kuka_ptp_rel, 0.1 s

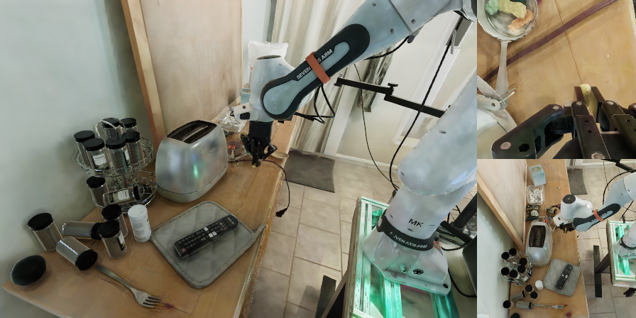R joints -35 -4 31 -142 3 138 -84, 467 -32 346, 0 0 -100, -98 20 0, 12. Camera 236 610 795, 36 -76 -54, -89 -45 5

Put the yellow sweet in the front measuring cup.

PTP_REL {A1 -0.05, A2 0.01, A3 0.02, A4 0.05, A5 -0.04, A6 -0.02, A7 0.00}
GRIP(0.0)
